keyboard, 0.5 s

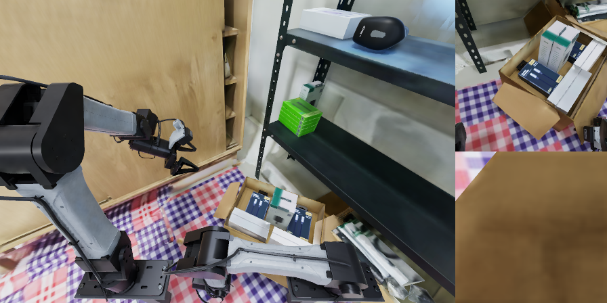R -11 871 263, 8 61 79, 92 -35 17, 0. L -120 457 430, 81 56 15, 21 -6 -98, 98. Camera 931, -1 70 71, 100 1 0

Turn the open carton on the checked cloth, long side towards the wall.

R> d9 f10 w11 i1 l1 L> f1
